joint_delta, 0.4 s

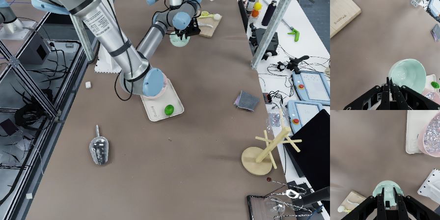R joints 41 -44 97 -91 130 137, 469 -33 238, -10 29 -95, -94 -33 0, 30. L joints -34 -123 -108 -98 -113 -91, 426 97 185, 10 -26 -96, 32 -91 27, 5. Camera 421 -1126 1005, -4 57 -82, 100 6 0

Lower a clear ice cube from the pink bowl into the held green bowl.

R528472516497523479558 L468549491468473519496
